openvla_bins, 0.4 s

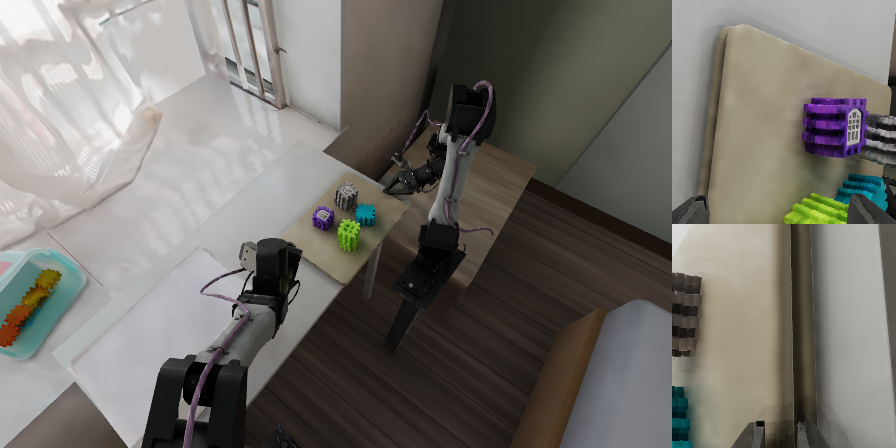R 159 -101 1077, -88 37 29, 35 11 93, 10. L -116 73 843, 4 -33 94, 29 -90 -33, 45. Camera 861, 0 -55 -83

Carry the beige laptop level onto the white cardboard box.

133 125 131 128 128 128 0 129 127 131 129 130 127 127
